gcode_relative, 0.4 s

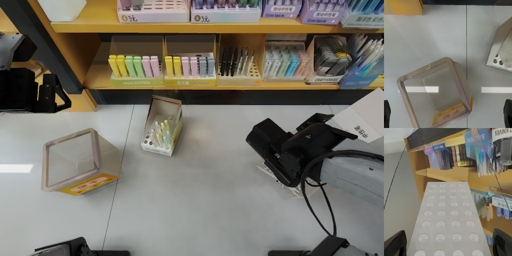R 251 -314 228, 53 -84 -8, 84 51 15, 76. L 273 320 299, 47 0 -88, 2 -100 1, 98. Camera 25 20 581, 56 0 -83, 0 -100 0

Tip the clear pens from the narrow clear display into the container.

T1 G91 G1 X-16.6 Y-10.1 Z-0.6 A8.4 B-12.6 C-2.2 S34.3
